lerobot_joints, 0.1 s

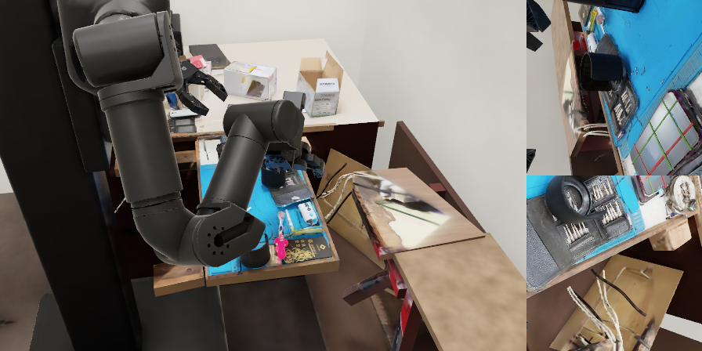R joints -13 -33 41 -139 -12 76 23, 337 10 127, 28 57 -77, 92 -40 4, 88. L joints 28 107 -68 -124 -157 53 -40, 160 274 176, 69 -52 -50, 60 80 0, 90. Camera 102 -937 836, 12 79 -60, 99 -15 0
{"right_j1.pos": -12.6, "right_j2.pos": -32.8, "right_j3.pos": 41.2, "right_j4.pos": -138.8, "right_j5.pos": -12.2, "right_j6.pos": 76.4, "right_j7.pos": 23.0, "right_grip.pos": 81, "left_j1.pos": 27.9, "left_j2.pos": 107.3, "left_j3.pos": -68.0, "left_j4.pos": -124.0, "left_j5.pos": -157.3, "left_j6.pos": 53.3, "left_j7.pos": -39.6, "left_grip.pos": 83}

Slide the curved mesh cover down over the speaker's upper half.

{"right_j1.pos": -19.9, "right_j2.pos": -31.4, "right_j3.pos": 49.1, "right_j4.pos": -136.5, "right_j5.pos": -12.1, "right_j6.pos": 77.2, "right_j7.pos": 25.7, "right_grip.pos": 82, "left_j1.pos": 27.9, "left_j2.pos": 107.3, "left_j3.pos": -68.0, "left_j4.pos": -123.9, "left_j5.pos": -157.3, "left_j6.pos": 53.3, "left_j7.pos": -39.6, "left_grip.pos": 83}
